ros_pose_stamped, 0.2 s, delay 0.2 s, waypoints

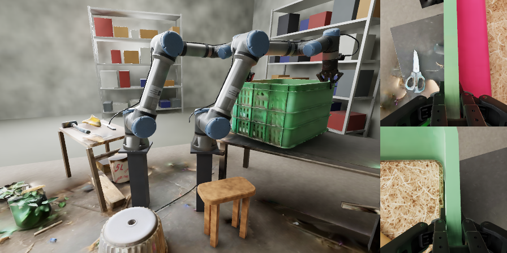R 140 -947 754, 23 -28 -93, -78 -63 0, 19. L 286 -497 753, 23 -28 -93, -78 -63 0, 18. Camera -1091 -140 861, 96 2 -28, 2 -100 0
right_pose: {position: {x: 0.1401, y: -0.9474, z: 0.7543}, orientation: {x: 0.888, y: -0.423, z: 0.166, w: 0.077}}
right_gripper: {position: 0.0186}
left_pose: {position: {x: 0.2862, y: -0.4966, z: 0.7530}, orientation: {x: 0.888, y: -0.422, z: 0.167, w: 0.079}}
left_gripper: {position: 0.0184}

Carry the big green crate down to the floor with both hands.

right_pose: {position: {x: 0.1406, y: -0.9484, z: 0.7610}, orientation: {x: 0.887, y: -0.423, z: 0.170, w: 0.081}}
right_gripper: {position: 0.0000}
left_pose: {position: {x: 0.2870, y: -0.4966, z: 0.7597}, orientation: {x: 0.887, y: -0.419, z: 0.176, w: 0.079}}
left_gripper: {position: 0.0005}
